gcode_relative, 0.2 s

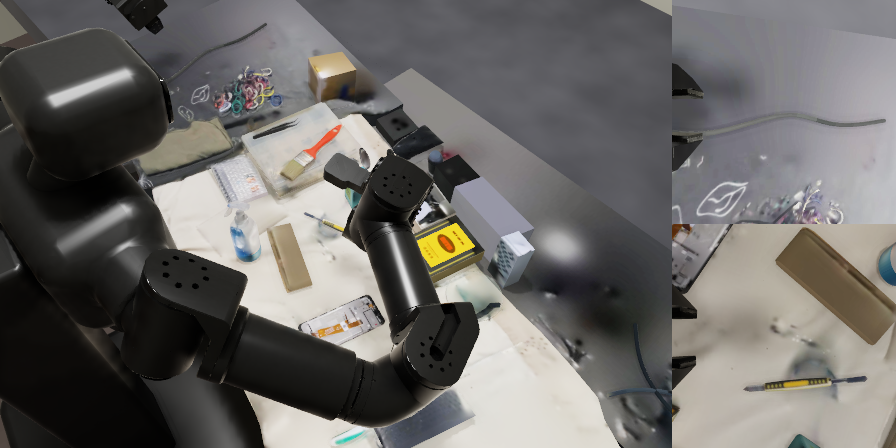R 410 -149 104, -6 19 -98, 95 31 1, 25. L 398 619 184, 38 19 -91, 1 -98 -20, 25. Camera -42 -571 1028, 38 44 -82, 76 -65 0

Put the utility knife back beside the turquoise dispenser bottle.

M2
